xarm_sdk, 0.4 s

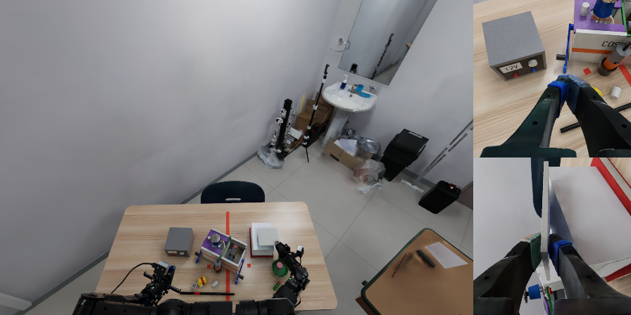R 355 -262 128, 89 38 -26, -24 -10 -97, 5. L 212 226 247, 78 -34 -53, -40 -92 0, 0. Camera -86 -20 1222, 70 -3 -71, -3 -100 2
right.set_servo_cartesian([354.8, -262.1, 127.7, -104.9, 0.2, -66.9])
right.set_gripper_position(45)
left.set_servo_cartesian([212.3, 226.3, 246.7, 179.8, -58.3, -23.3])
left.set_gripper_position(0)

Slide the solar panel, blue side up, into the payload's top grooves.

right.set_servo_cartesian([354.4, -261.5, 149.9, -105.2, -0.4, -67.1])
right.set_gripper_position(0)
left.set_servo_cartesian([212.3, 226.3, 246.8, 179.9, -58.3, -23.3])
